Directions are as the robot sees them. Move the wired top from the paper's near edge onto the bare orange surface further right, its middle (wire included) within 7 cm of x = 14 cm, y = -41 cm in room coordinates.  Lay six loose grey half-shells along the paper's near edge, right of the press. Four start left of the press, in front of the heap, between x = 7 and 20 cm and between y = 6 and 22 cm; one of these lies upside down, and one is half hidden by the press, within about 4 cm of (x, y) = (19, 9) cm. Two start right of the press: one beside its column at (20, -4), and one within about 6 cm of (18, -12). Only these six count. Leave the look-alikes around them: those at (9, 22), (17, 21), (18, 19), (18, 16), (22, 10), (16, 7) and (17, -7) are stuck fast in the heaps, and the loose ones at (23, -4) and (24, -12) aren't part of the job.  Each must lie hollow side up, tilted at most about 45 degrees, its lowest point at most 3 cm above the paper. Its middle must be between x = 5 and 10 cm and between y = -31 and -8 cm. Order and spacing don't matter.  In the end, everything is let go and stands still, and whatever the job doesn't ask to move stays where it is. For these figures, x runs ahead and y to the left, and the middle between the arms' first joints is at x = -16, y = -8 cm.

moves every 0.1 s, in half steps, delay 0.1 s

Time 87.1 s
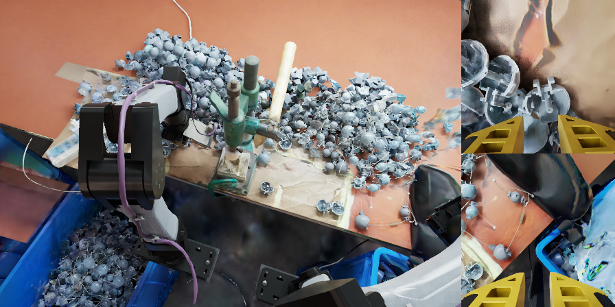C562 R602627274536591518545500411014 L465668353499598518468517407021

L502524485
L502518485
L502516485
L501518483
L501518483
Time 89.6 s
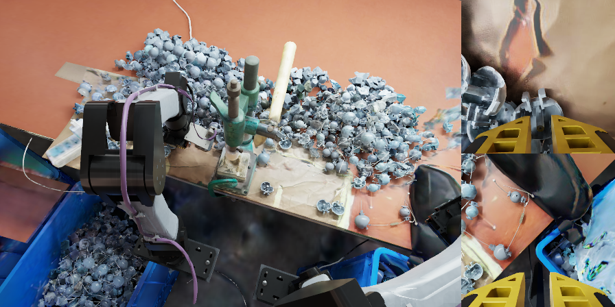C562 R602627274536591518545500411013 L465671352499599516468515406008

L500498500501500502495
hold
hold
hold
L496498501500498500507
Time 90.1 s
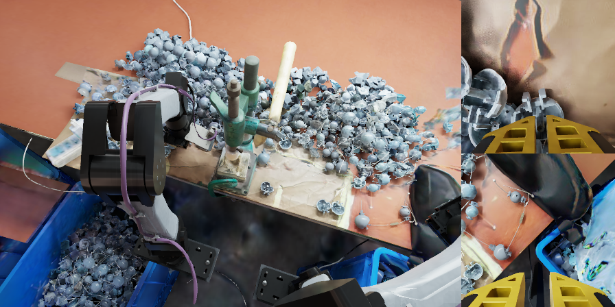C562 R602627274536591518545500411013 L465671352499599516468515407004

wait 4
L499490496
L502484493
L504470486
L507458481
L507442475
L509430474
L495428458504488499500
L485430440504476499500
L482446443504474499500
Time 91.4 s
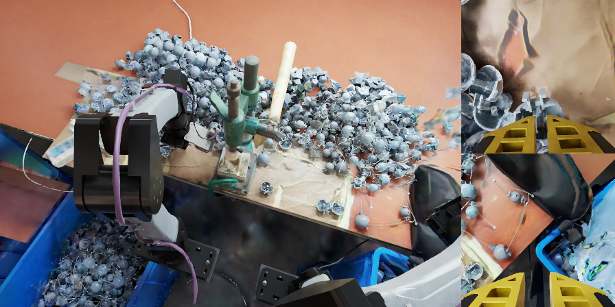C562 R602627274536591518545500411013 L466662347499598518470517406004

L477462426499468498500
L467472416497462499500
L463472415497460499500
L462464413499458498500
L460464412499456498500
